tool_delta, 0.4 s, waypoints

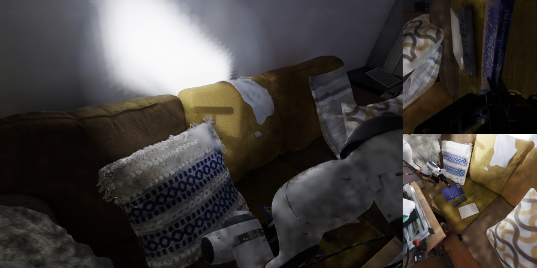R 336 765 526, 80 38 46, -34 92 -17, 6. Camera 999, 4 56 82, 100 -8 0

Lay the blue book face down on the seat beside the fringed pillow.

R508501506501504499494
